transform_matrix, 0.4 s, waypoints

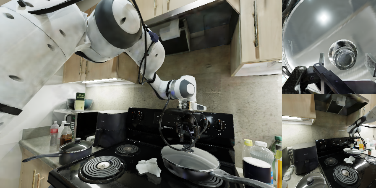R 622 -297 127, -2 1 -100, 71 71 -1, 70. Camera -25 -296 326, 92 37 8, 37 -93 3
matrix: -0.705 0.709 -0.016 0.622 0.709 0.706 0.007 -0.297 0.016 -0.007 -1.000 0.127; gripper: 0.070

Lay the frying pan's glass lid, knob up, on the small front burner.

matrix: -0.705 0.709 -0.004 0.630 0.709 0.705 0.005 -0.299 0.006 0.001 -1.000 0.107; gripper: 0.069
